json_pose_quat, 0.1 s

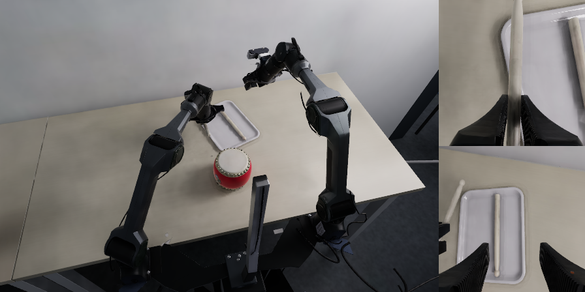R 517 -196 206, 40 30 -87, 31 -93 -18, 54. L 494 11 77, 35 -4 -94, 8 -99 8, 13. Camera -292 105 895, 61 -12 -78, -20 -98 0
{"right": {"position": [0.517, -0.196, 0.206], "rotation": [0.124, -0.957, -0.132, -0.228], "gripper": 0.054}, "left": {"position": [0.494, 0.011, 0.077], "rotation": [0.030, 0.983, 0.044, 0.177], "gripper": 0.013}}

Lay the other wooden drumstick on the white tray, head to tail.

{"right": {"gripper": 0.055}, "left": {"position": [0.493, -0.021, 0.078], "rotation": [0.047, 0.971, 0.107, 0.208], "gripper": 0.000}}
